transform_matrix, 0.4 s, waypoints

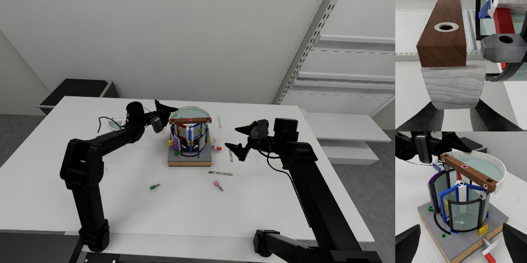R 325 -176 254, 50 78 -38, 84 -55 -1, 87. L 503 69 207, 42 -91 -1, -1 0 -100, 26. Camera -59 -33 739, 64 -1 -77, 2 -100 3
right matrix: 0.213 0.837 0.504 0.325 0.315 -0.547 0.776 -0.176 0.925 -0.006 -0.380 0.254; gripper: 0.087
left matrix: -0.906 -0.014 0.422 0.503 -0.423 0.003 -0.906 0.069 0.012 -1.000 -0.009 0.207; gripper: 0.026

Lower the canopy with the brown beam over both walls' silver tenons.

right gripper: 0.088
left matrix: -0.913 -0.015 0.408 0.501 -0.408 0.007 -0.913 0.068 0.011 -1.000 -0.012 0.207; gripper: 0.000
